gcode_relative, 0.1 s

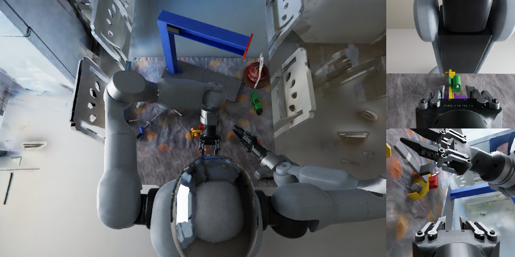R 347 -143 133, 74 61 -27, 34 0 94, 28. L 216 -30 103, -71 -1 -70, -1 100 0, 45. Camera -8 28 1217, 31 1 -95, 2 -100 -1

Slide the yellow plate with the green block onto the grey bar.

T1 G91 G1 X0.0 Y0.0 Z0.0 A0.0 B0.0 C0.0 S29.1
T2 G91 G1 X-1.8 Y0.4 Z-1.1 A0.0 B0.0 C0.0 S45.5
